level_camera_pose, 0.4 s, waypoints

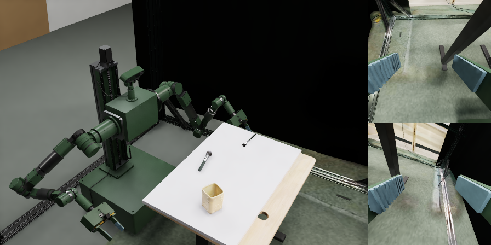R -320 1369 1090, 76 38 -53, -44 -30 -85, 86. L 413 1413 1930, 56 71 -42, -60 0 -80, 86. Base. Head 0 23. Camera 1285, 0 56 83, 100 0 0
R420842523576538447456470415086 L603853733556571458440500420086 B500500500 E500500

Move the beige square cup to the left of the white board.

R420818523576538447456470415086 L603829733556571458440500420086
